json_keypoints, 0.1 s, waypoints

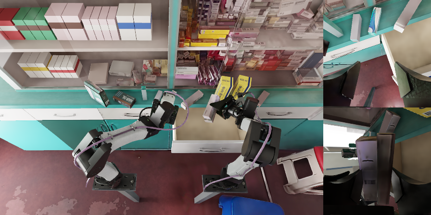R 381 -247 313, 75 56 -36, -7 -48 -87, 55. L 326 24 345, 83 -21 -52, -29 -95 -8, 74. Camera -165 26 1185, 53 2 -85, 2 -100 -1
{"right": {"points": [291.1, -313.6, 356.8, 383.3, -228.8, 346.3, 378.4, -264.9, 280.5]}, "left": {"points": [226.8, 49.8, 407.2, 312.2, -20.2, 340.9, 339.6, 69.0, 348.2]}}

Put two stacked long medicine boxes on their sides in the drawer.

{"right": {"points": [290.5, -335.9, 329.4, 374.9, -250.6, 294.9, 368.8, -293.6, 241.9]}, "left": {"points": [252.2, 90.0, 365.6, 354.7, 24.1, 324.0, 373.2, 115.6, 329.7]}}
